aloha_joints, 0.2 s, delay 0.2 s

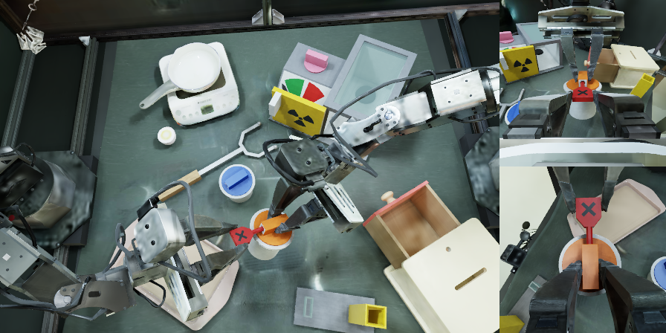R joints 0 -1 30 75 26 -82, -100 1 185, -44 70 -56, 88 44 -14, 15. L joints -42 -2 34 80 56 -122, -126 61 207, 35 -84 -41, -89 -43 13, 25. Camera -222 9 732, 36 5 -93, -3 -100 -7
[-0.728, -0.031, 0.589, 1.393, 0.979, -2.124, 0.41, -0.003, -0.010, 0.529, 1.315, 0.462, -1.434, 0.25]

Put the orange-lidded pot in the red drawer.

[-0.692, -0.008, 0.570, 1.404, 0.947, -2.132, 0.23, -0.003, -0.010, 0.529, 1.316, 0.463, -1.434, 0.00]
